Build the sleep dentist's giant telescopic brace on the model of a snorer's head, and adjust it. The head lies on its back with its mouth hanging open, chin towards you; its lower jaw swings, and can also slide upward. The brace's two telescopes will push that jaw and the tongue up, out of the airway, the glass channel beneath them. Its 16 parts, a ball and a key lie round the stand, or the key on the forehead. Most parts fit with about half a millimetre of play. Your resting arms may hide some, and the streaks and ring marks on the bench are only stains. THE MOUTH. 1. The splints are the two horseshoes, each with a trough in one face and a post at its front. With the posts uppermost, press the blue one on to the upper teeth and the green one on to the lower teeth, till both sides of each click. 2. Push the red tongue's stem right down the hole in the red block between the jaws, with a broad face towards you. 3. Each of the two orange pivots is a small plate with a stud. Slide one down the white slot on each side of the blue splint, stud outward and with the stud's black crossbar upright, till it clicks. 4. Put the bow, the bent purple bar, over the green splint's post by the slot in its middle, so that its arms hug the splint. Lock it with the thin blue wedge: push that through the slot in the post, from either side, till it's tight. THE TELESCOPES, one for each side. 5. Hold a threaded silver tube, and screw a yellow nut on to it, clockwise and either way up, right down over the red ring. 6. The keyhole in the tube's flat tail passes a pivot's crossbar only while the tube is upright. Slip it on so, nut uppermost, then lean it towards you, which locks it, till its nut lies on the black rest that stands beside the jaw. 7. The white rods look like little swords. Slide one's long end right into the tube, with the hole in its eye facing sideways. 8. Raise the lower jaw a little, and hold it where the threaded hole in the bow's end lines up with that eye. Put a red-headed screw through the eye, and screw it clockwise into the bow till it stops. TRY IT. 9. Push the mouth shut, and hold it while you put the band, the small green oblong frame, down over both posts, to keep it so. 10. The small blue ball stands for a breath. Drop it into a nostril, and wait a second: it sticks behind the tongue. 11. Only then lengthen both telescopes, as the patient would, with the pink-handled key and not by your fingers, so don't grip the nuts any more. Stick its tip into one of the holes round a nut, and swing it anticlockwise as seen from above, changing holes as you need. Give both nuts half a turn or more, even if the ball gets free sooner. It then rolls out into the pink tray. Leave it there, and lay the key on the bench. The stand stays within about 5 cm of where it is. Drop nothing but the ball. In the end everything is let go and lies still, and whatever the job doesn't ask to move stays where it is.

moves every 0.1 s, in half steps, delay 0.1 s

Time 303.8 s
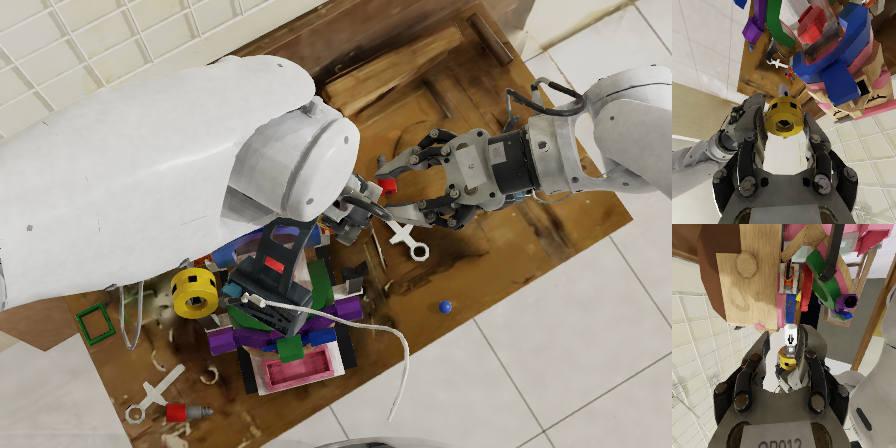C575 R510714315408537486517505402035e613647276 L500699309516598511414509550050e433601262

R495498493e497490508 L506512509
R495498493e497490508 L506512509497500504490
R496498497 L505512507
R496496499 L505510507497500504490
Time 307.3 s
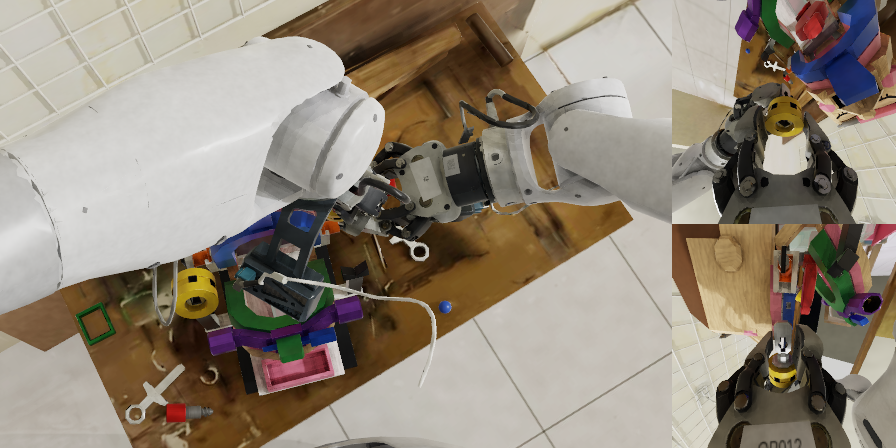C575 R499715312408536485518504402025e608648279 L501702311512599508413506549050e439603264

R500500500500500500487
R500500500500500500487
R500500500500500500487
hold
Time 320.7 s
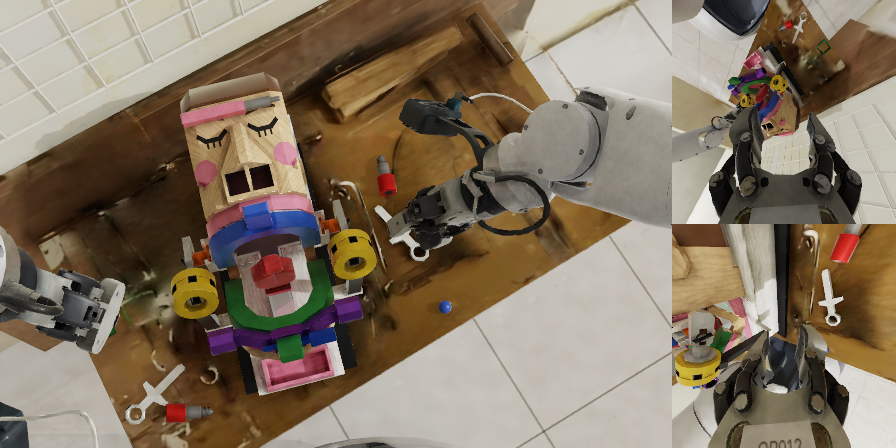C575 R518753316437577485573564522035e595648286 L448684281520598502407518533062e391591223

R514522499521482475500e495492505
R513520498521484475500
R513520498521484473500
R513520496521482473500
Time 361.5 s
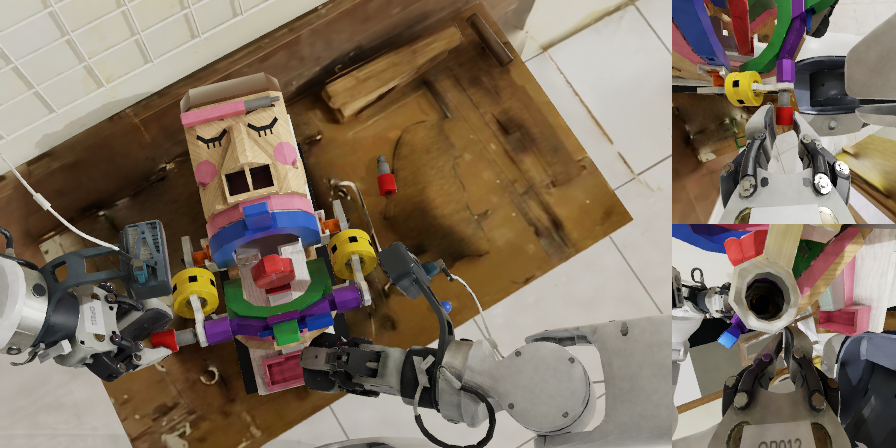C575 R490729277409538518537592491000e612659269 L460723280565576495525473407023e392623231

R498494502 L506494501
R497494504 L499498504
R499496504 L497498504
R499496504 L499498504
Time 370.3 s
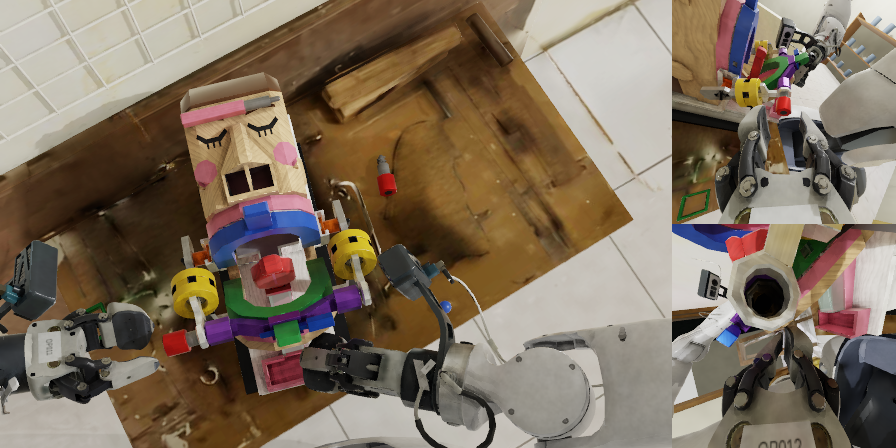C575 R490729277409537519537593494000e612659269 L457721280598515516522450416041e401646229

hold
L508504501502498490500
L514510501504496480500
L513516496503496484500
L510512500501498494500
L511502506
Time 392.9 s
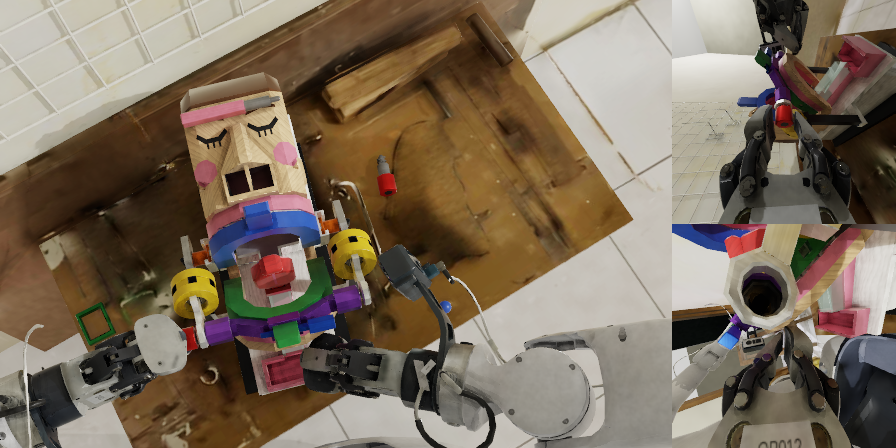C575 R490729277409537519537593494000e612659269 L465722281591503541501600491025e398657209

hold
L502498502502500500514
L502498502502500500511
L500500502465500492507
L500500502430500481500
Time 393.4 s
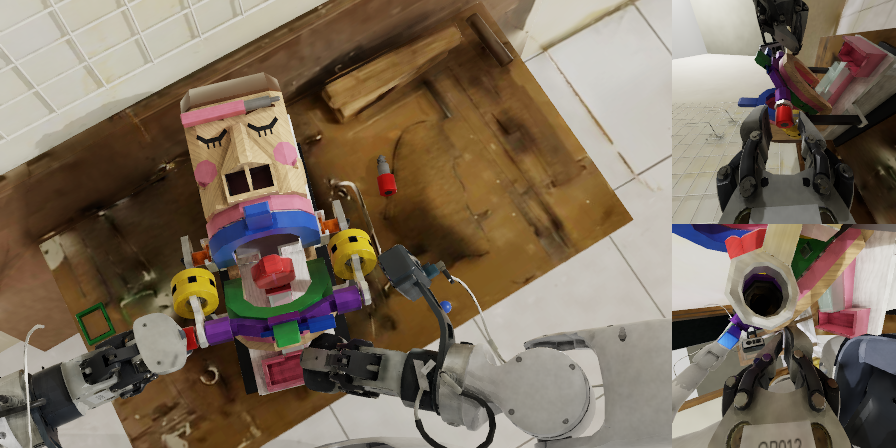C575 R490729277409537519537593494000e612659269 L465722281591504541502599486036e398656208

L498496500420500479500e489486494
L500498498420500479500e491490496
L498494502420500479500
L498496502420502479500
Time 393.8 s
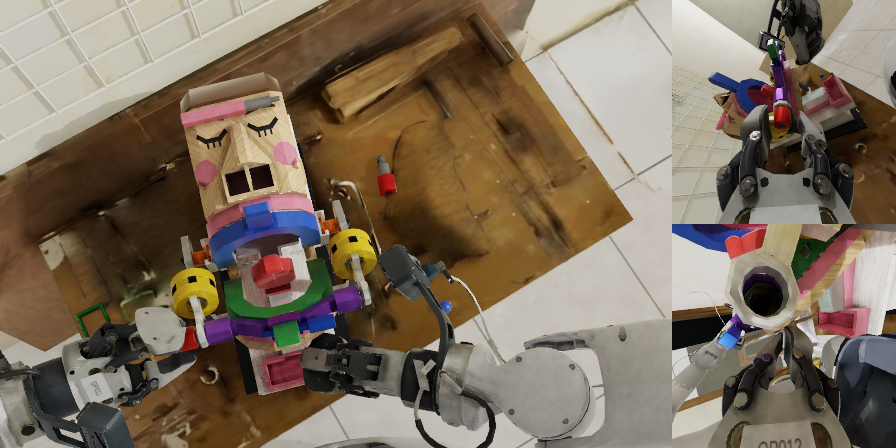C575 R490729277409537519537593494000e612659269 L466722281592513536516573434036e396654208

L497498504455500490500
L498502502490500498500
hold
hold
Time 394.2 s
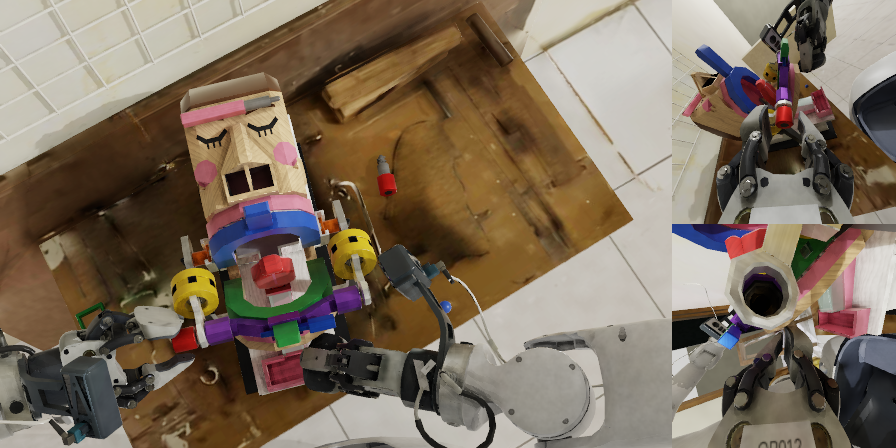C575 R490729277409537519537593494000e612659269 L465722281593516532520552417036e396653210

hold
hold
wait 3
L500500502500500500486
L499500504500500500486
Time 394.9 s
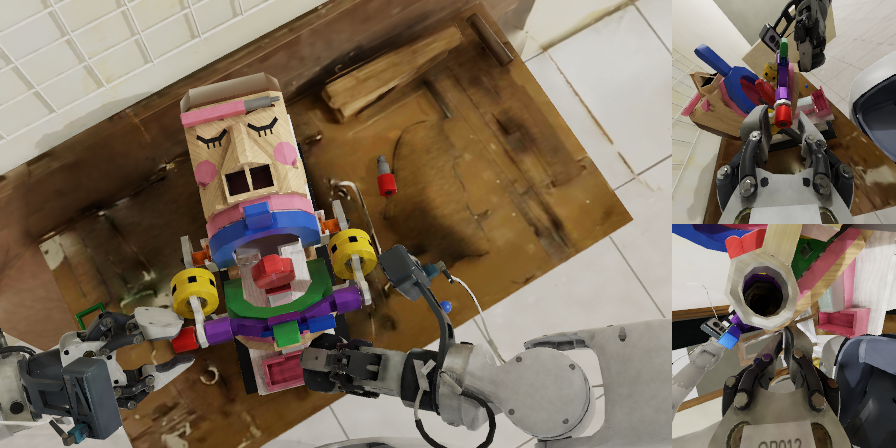C575 R490729277409537519537593494000e612659269 L465722281593516532520552417031e396653210

L500500502500500500491
hold
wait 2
L500500500500500502507
hold
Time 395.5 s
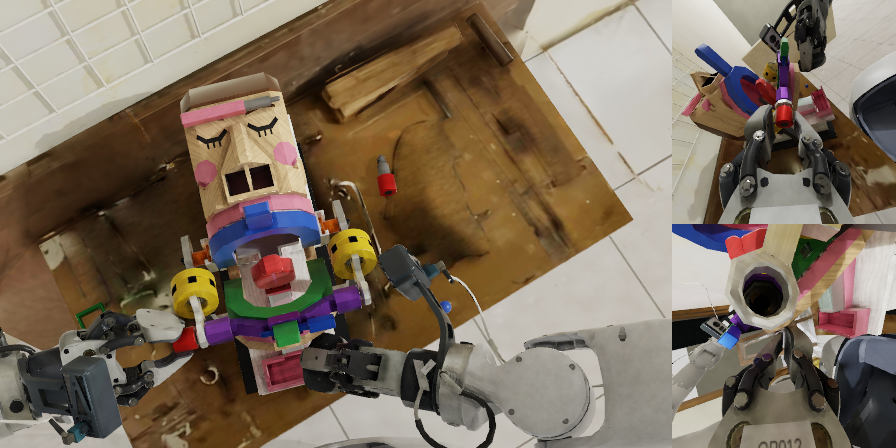C575 R490729277409537519537593494000e612659269 L465722281593516532520552417026e396653210

hold
hold
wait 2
L500498498
L500498500537500509500
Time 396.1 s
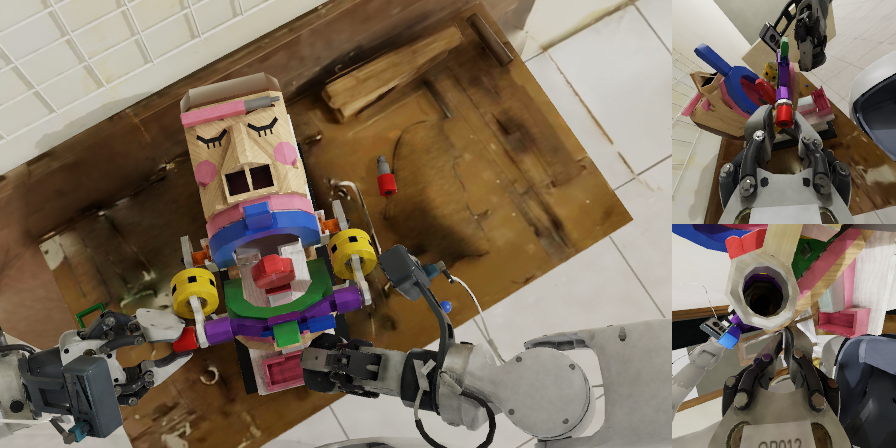C575 R490729277409537519537593494000e612659269 L465722281593516532520552417026e396653210

L500498500574500518500
L500500500586500520500
L500498500584500519500
L500500500584498519500
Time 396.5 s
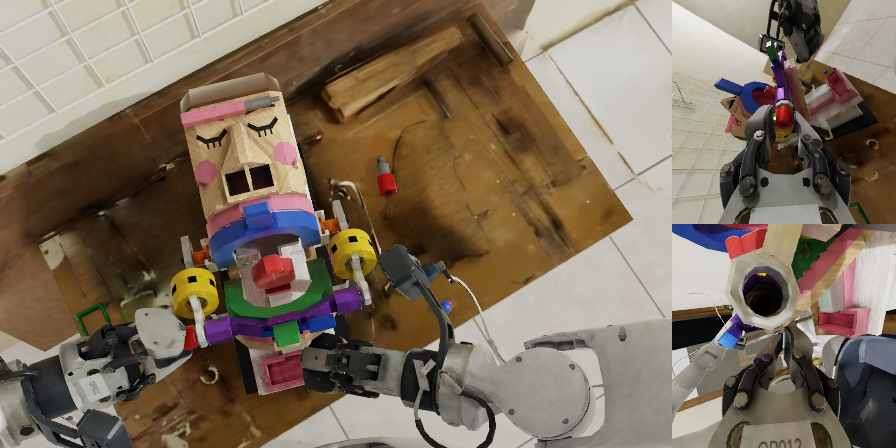C575 R490729277409537519537593494000e612659269 L465721281592510538510588453025e397654208

L500500502586498520500
L500500502549500511500
L500500502512498502500e508514489
Le504508489
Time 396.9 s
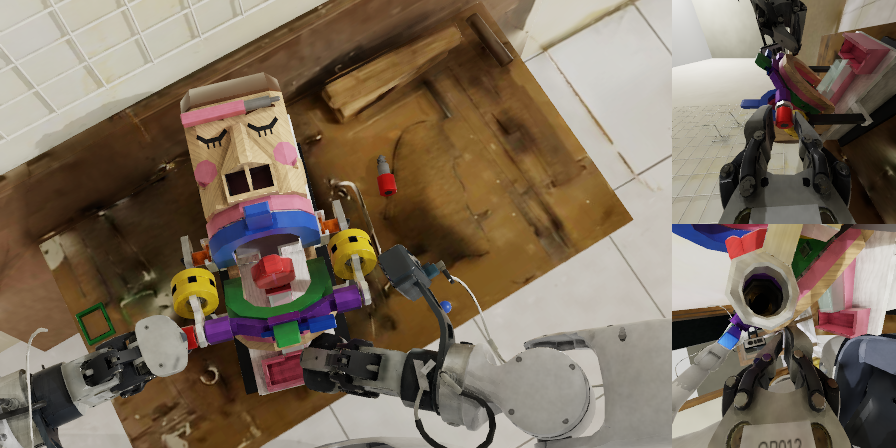C575 R490729277409537519537593494000e612659269 L465722280591502541499600496026e399658207

hold
hold
hold
L500500502500500500514
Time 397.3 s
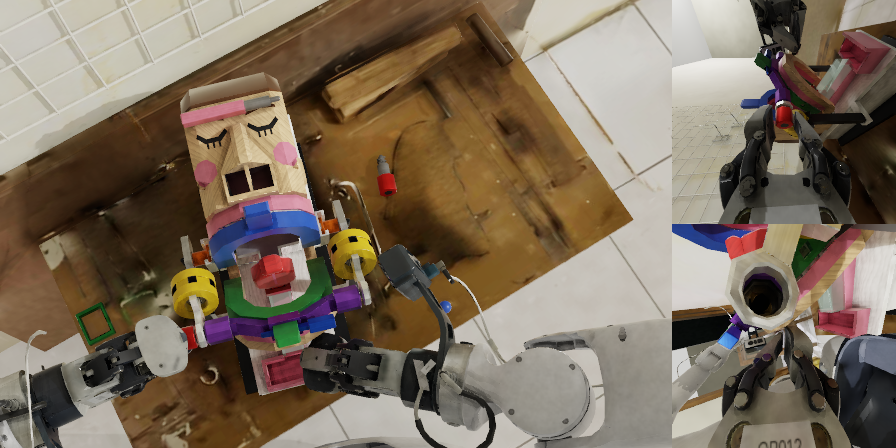C575 R490729277409537519537593494000e612659269 L465722280591502541499600496026e399658206

L500500502500500500511
L500500500500500500507
hold
hold
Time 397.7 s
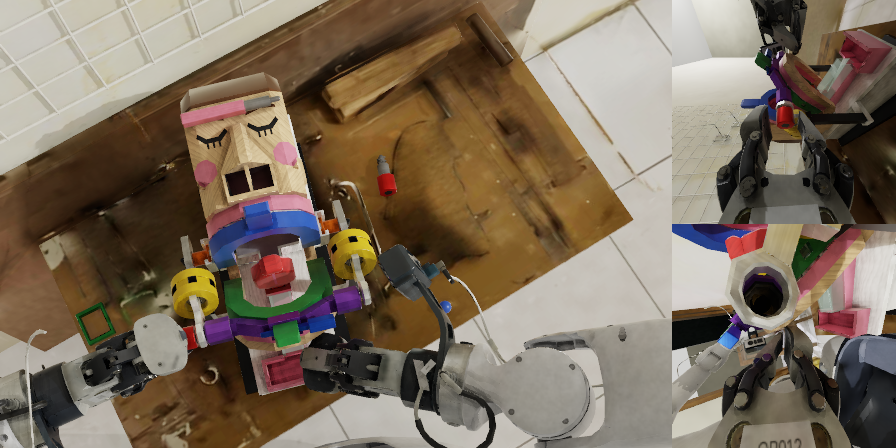C575 R490729277409537519537593494000e611659269 L465722281591502541499600496036e399658206

hold
R501504496 L481502492
R501506492 L466504486
R502508490 L458508484
R504508489 L464508485
R504506491 L477504490e506510479
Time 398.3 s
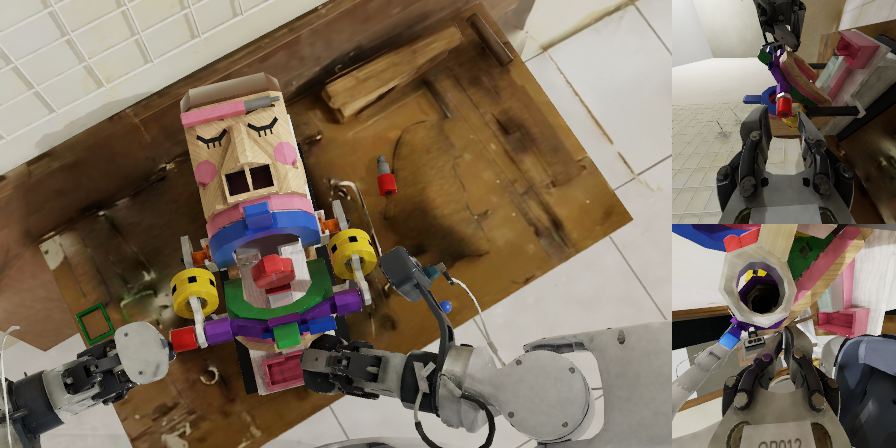C575 R490730277409537519536593494000e612659269 L459722278591502541500600497036e399658204

R510504490 L489504496e508514477
R516502489 L496500501
R517500487
R515500486
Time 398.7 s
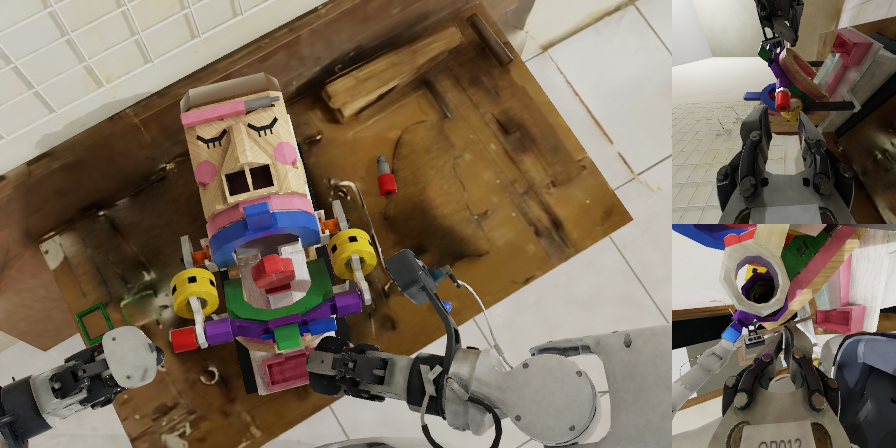C575 R492729277409537520536593494000e613659268 L458722278591502541499600497036e399660202

R515500486
R515500486 Le508512487
R512500488 Le511514486
R508502489
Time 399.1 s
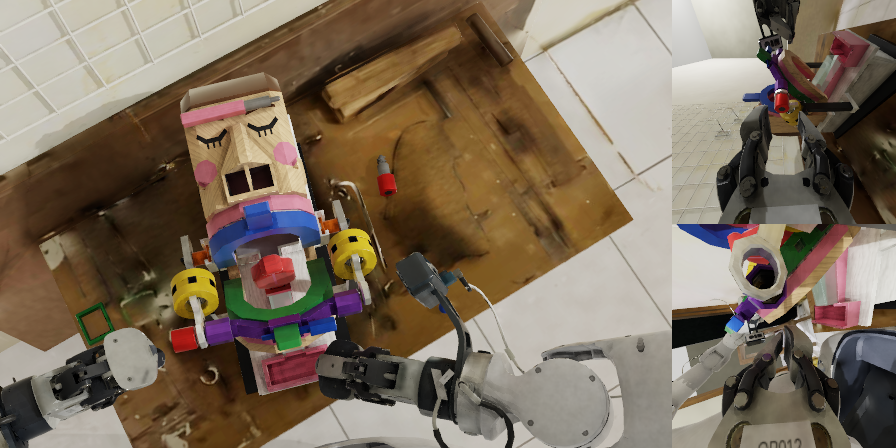C575 R494729276409537520536593494000e615658267 L458723277591503541499600496036e400660201

R504504491
R502504490
R501504492
R501504492
R501504492
R501504492
R501504492
R503502494
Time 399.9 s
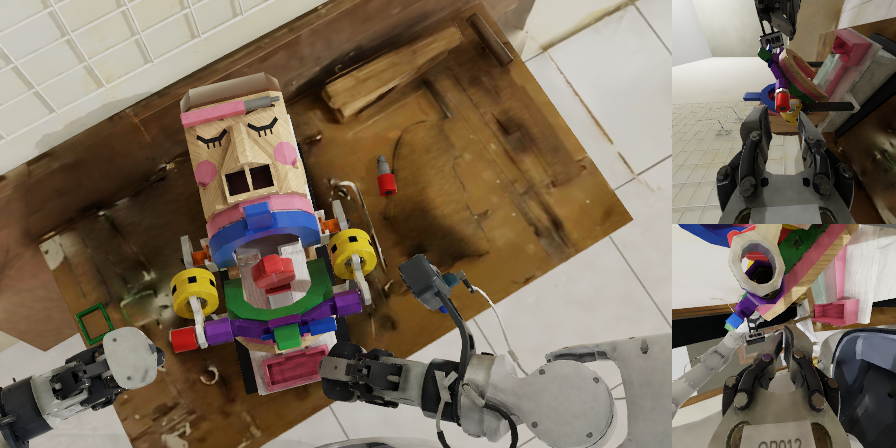C575 R495729275409537519536593494000e615657267 L458722278591502541499600496036e401661200

R501502496
hold
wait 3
R529508507503500492532
R558516517505500487532
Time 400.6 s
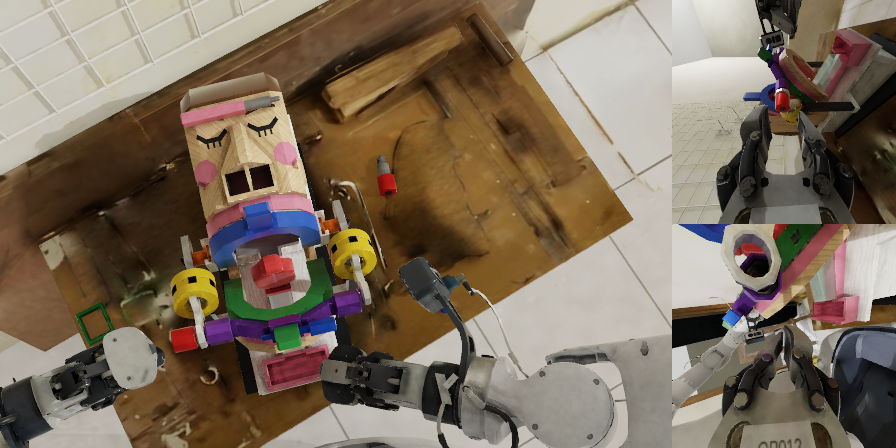C575 R496729274409537519537593494004e616657267 L458722277591502541499600496036e401661200

R565520522505500483524
R560522529506498481506
R556524537506498481500
R554524540506500481500
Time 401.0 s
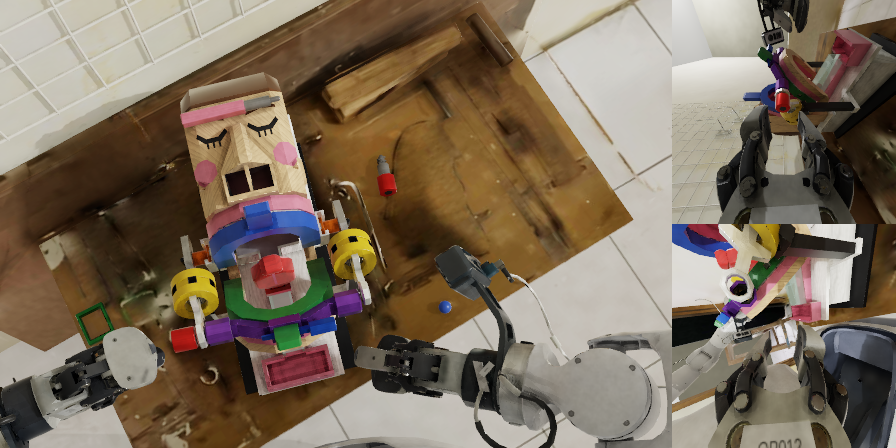C575 R507733279414547519547588497031e621652265 L458722277591502541499600496036e401661200

R549528546506500481500
R543530553506498479500
R539530556506500479500e505496497
R531530563506500479500e498502500
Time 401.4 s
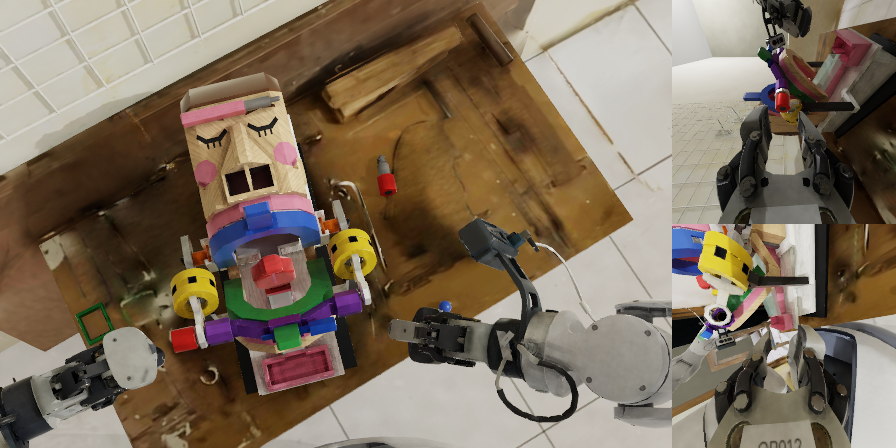C575 R517740289422559520561580502031e623648265 L458722277591502541499600496036e401661200

R527534564506500479500
R523530561508500479500
R517530564508500479500
R512532567506500477500
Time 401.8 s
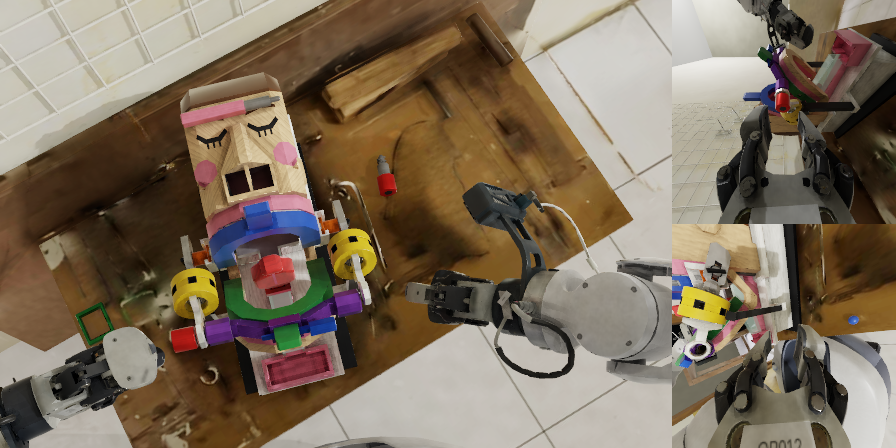C575 R522746298430568522570571504031e621649266 L458722277591502541499600496036e401661200

R510530567506500479500
R506530566506498477500
R503534570507498475500
R499526561508500479500
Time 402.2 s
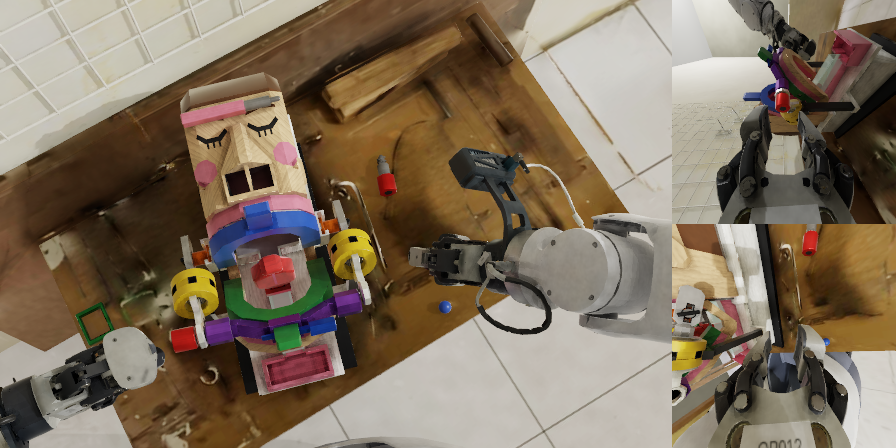C575 R523754312443579524582557508031e614651272 L458722277591502541499600496036e401661200

R497528560508500477500
R494532564507498471500
R493522552506498479500e456518520
R492520545506500481500e459520515
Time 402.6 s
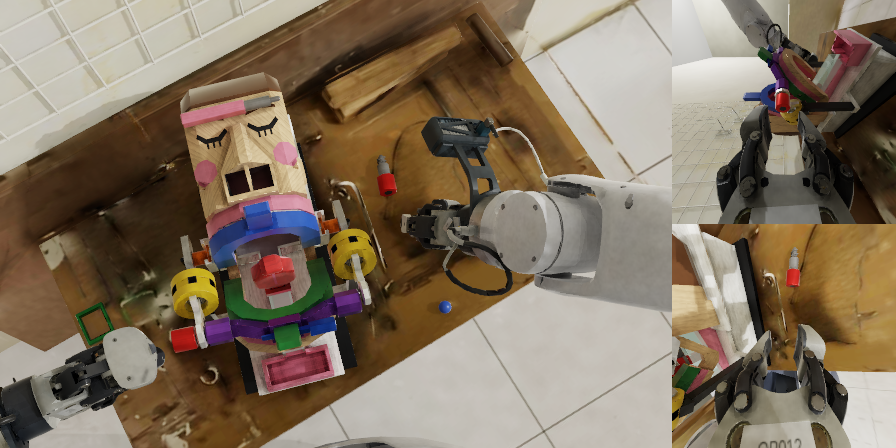C575 R522759323456585528590542513031e604654278 L458722277591502541499600496036e401661200

R495524540506502479500
R487518536506500481500
R493512527505500487500
R496510522504500489500
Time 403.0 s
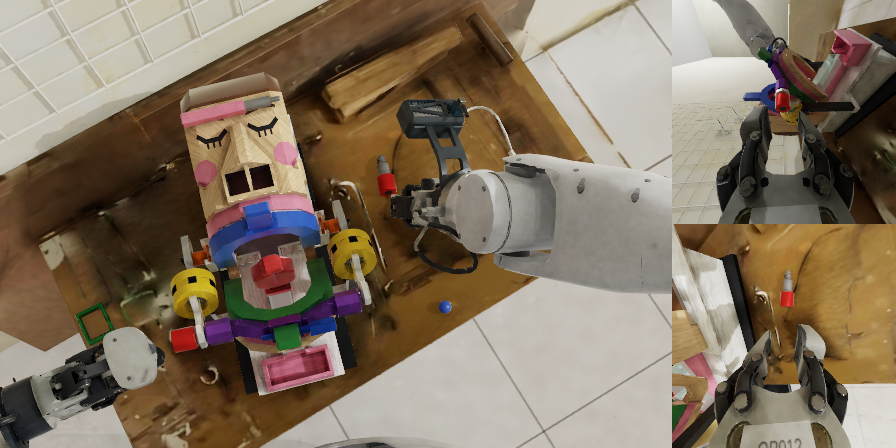C575 R520763329466589530594531513031e597657281 L458722277591502541499600496036e401661200

R498510520503500486500
R496508520502500488500
R497506518502500490500
R499508514502500490500
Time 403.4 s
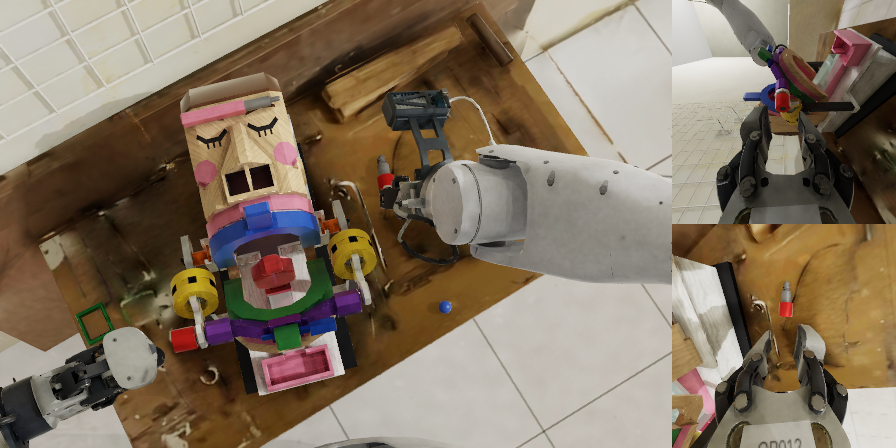C575 R519765332473591532596524514031e591658283 L458722277591502541499600496036e401661200

R497506516504500491500
R497506516503500492500
R500506512501500492500
R502502509
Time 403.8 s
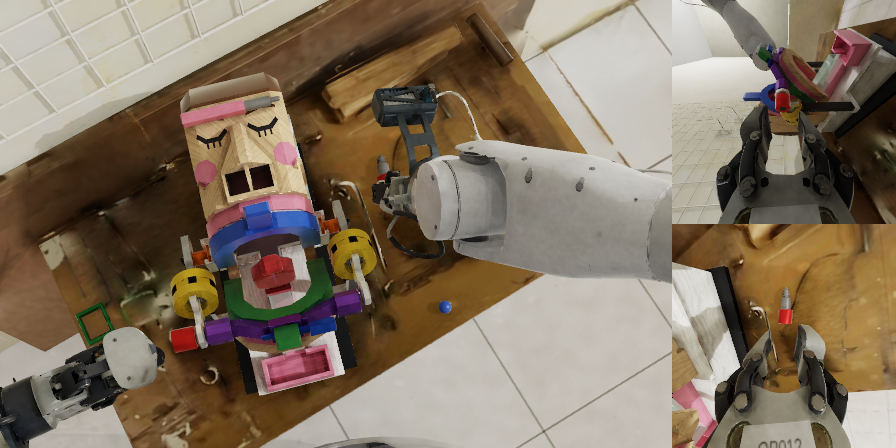C575 R518766334477592533597519515031e587658284 L458722277591502541499600496036e401661200

R503500505
R504498503
R504500503
R504500503
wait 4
R499516506
R494528511
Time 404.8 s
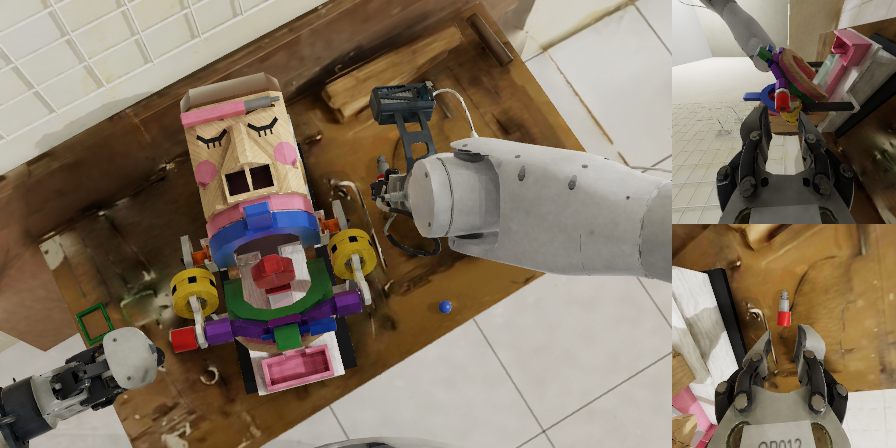C575 R518767336479592534598516515031e584659284 L458722277591502541499600496036e401661200

R491532506
R495524503
R495520503
R495518503
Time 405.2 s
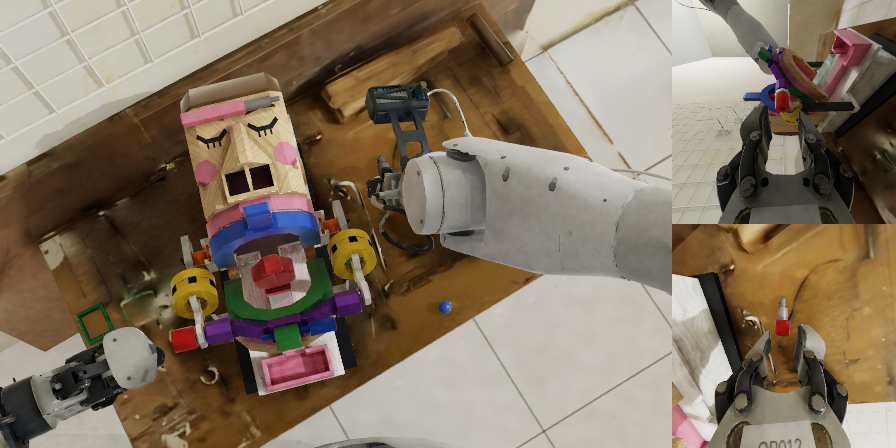C575 R517772337480592534598516515031e580661283 L458722277591502541499600496036e401661200

R493518503
R496516501
R496516501
R496516501
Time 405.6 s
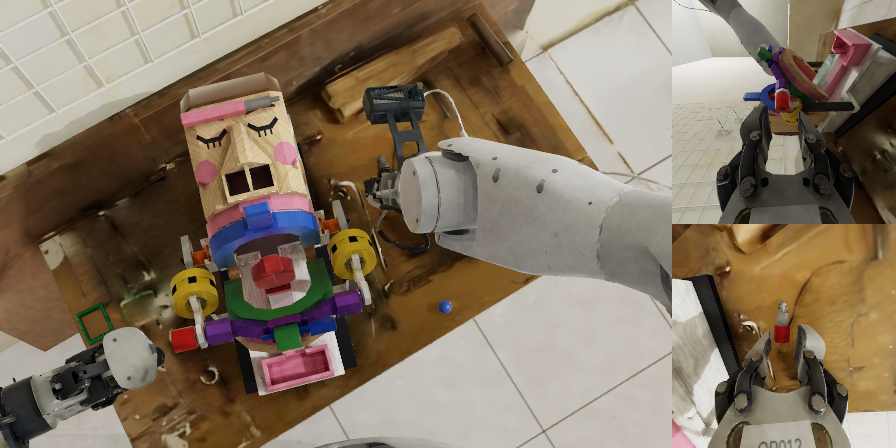C575 R516775339480592534598516515031e576663282 L458722277591502541499600496036e401661200

R496512501
R496506499
hold
R496502497
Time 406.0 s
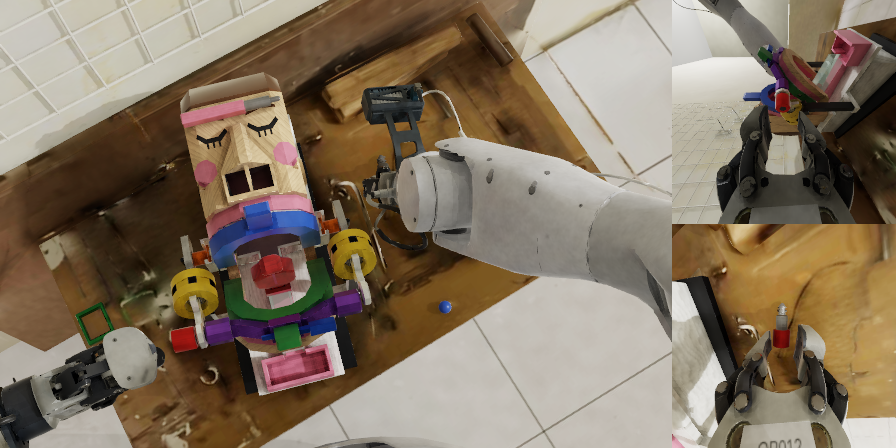C575 R516776339480592534598516515031e575664282 L458722277591502541499600496036e401661200

R496502497
hold
hold
R498500498500500502478
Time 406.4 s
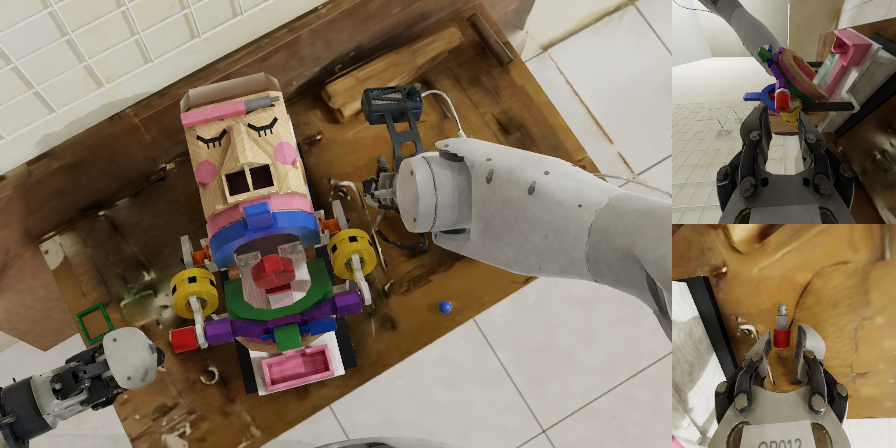C575 R516777339479592533598516515031e575664282 L458722277591502541499600496036e401661200

R498500498500500502478
R500500500500500500486
R500500500500500500487
R500500500500500500487
R500500500500500500487
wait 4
R506472491 L501502494489498494464
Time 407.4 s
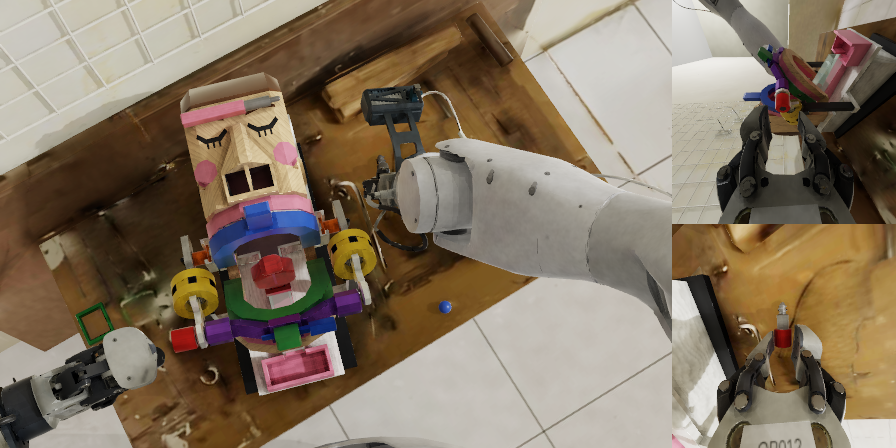C575 R516777339479592533597517515023e576664282 L458722277591502541499600496036e401661200

R511442482 L504504489476494487464
R508446489 L505504487479494490477
R499446482506492499490 L503506484481496490500
R503440472511484496490 L503504486478494488500
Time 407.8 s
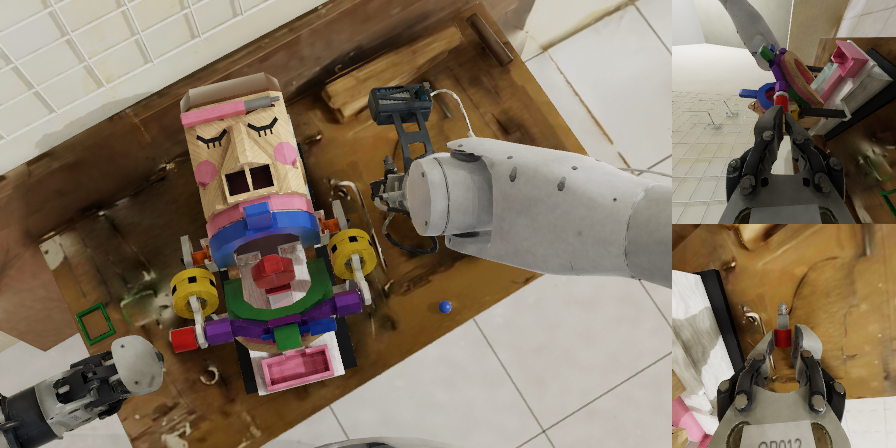C575 R518769336479592534597516516023e584659284 L459723276590501544506599484000e400661198

R503444472511484496490 L503506486479494490500
R501446470515480495490 L505506485477494490500e502502476
R503442462520474491490 L505506483472492487500e501502474
R504444458520470491490e543472496 L507504485471490482500
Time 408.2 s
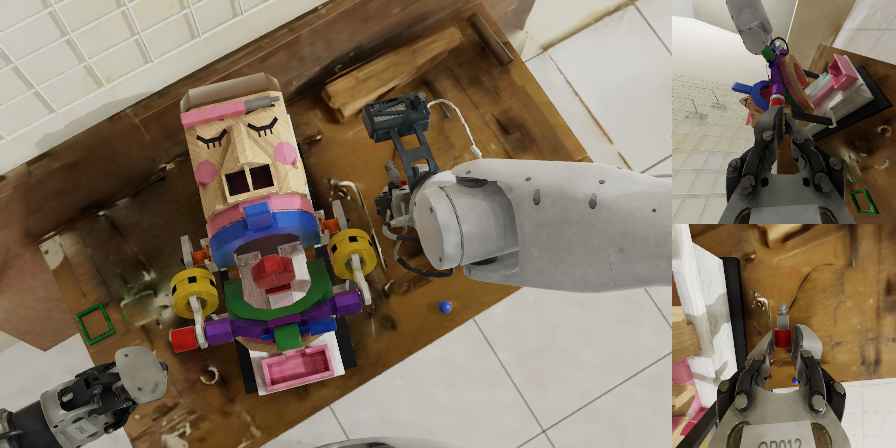C575 R519758330478589540595510530023e592653285 L460724274588502548516594468000e400661195

R503448460520470491490e539474497 L509506485469492482500
R507454461520472489490 L510508488468492484500
R509456461520470489490 L513510486468492484500
R508458465520470489490 L517510485468492484500
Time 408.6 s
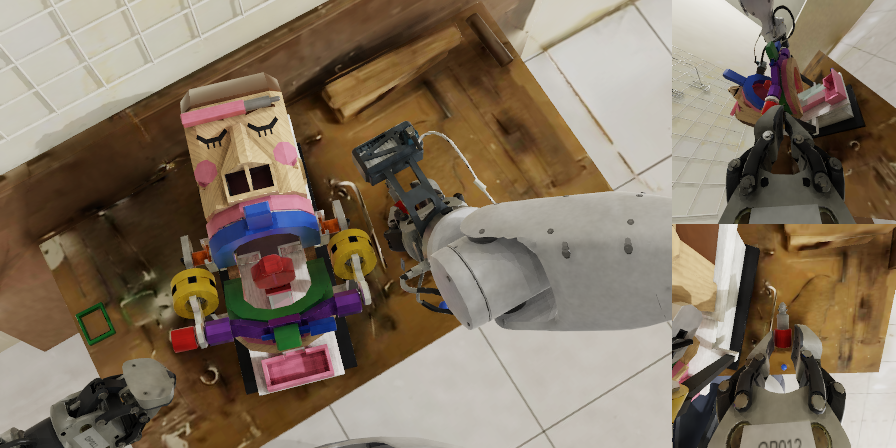C575 R520748322475584548586497551023e599648284 L462725272585502553529582450000e400661191

R510462467520472489490 L519512487468492484500
R510464469520470489490 L520510489468492484500
R512468470520470489490 L520510489468492484500
R511468472520472489490 L524510490468492484500
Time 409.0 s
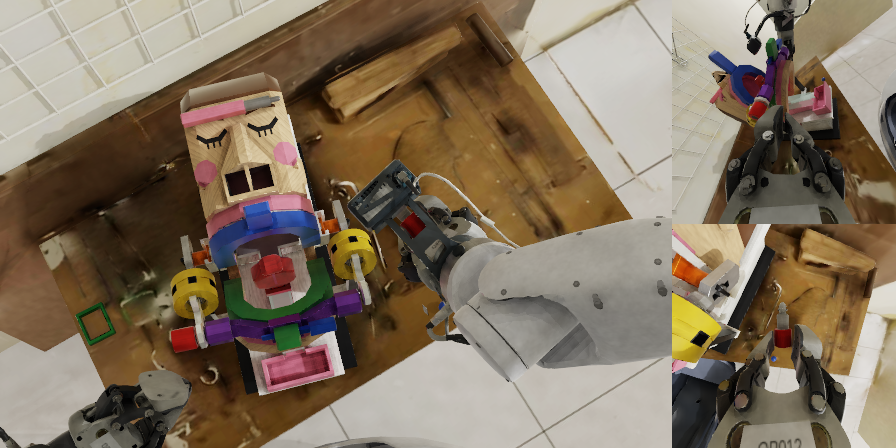C575 R521740315468577555570480568023e603641285 L466727270581505558543561434000e401661188

R509470471520472489490e514478499 L526512491468492484500
R509472473522472490490e513480498 L530512493470492484500
R511474474520472491490 L533510496468492484500
R509476475520472489490 L539508497469492482500
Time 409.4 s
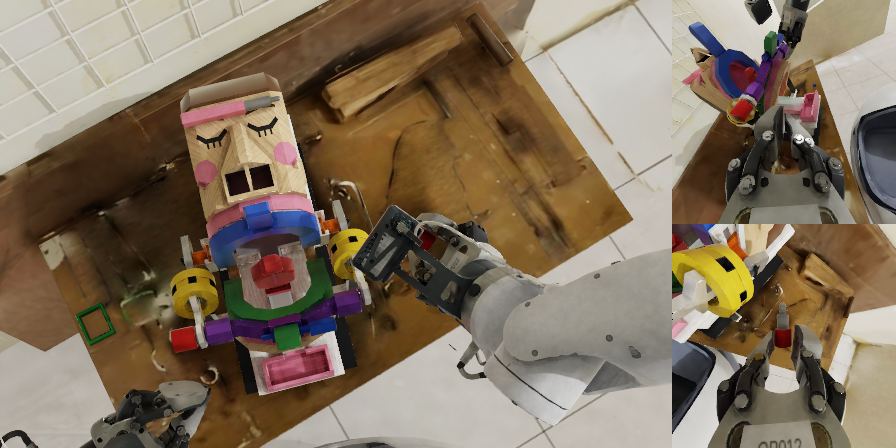C575 R522734310462572558555467576023e604637285 L471729270579509561552543426000e401662187

R510476479520472489490 L543508498471492482500
R506476477520470489490e506478501 L547510498469492482500
R508476479522472490490e509482498 L551508499469492482500
R506478479520472489490 L556502504470492484500
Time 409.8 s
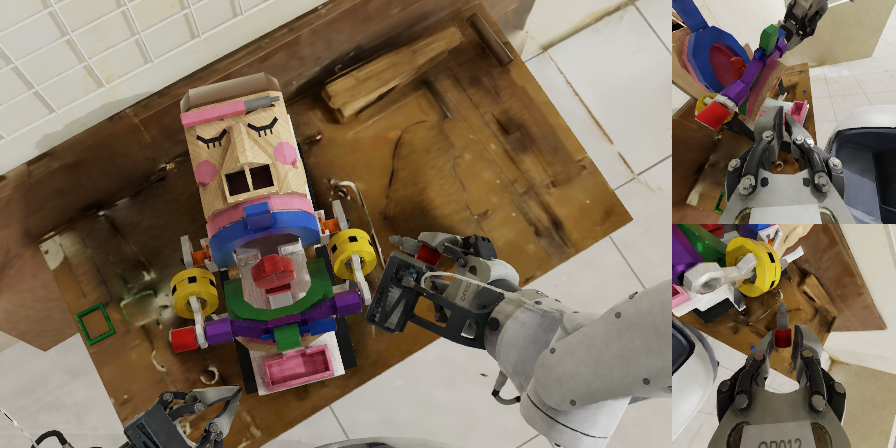C575 R523730305454566560535451580023e604631287 L479731270576514564561519423000e404664186

R506478481520472489490 L561500509470492484500
R503476484522472490490e504480501 L549490523482496489500
R503480484520472489490e511486494 L532484536495498495500
R504490489509486494490 L511488530e511510504
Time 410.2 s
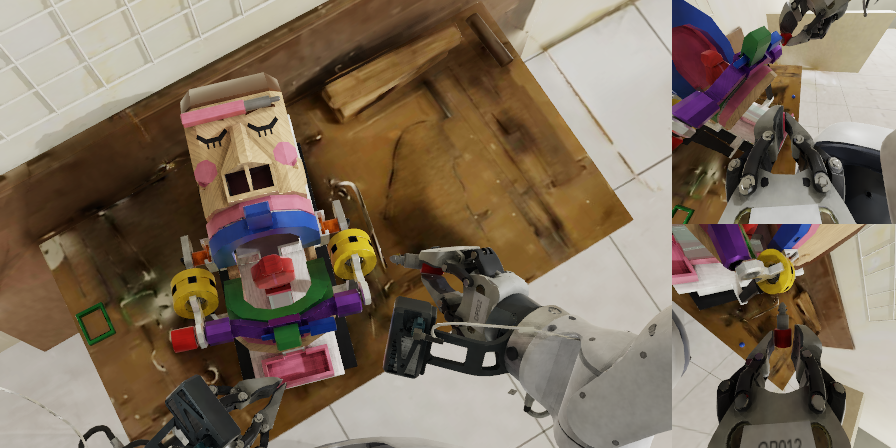C575 R523725301446560559514437576023e603627288 L489732273575518564565500424000e407667186

R502488490511484494490 L504492513e509506498
R498480487518474493490e511488494
R499480486522470492490e518488491
R501484486520474491490
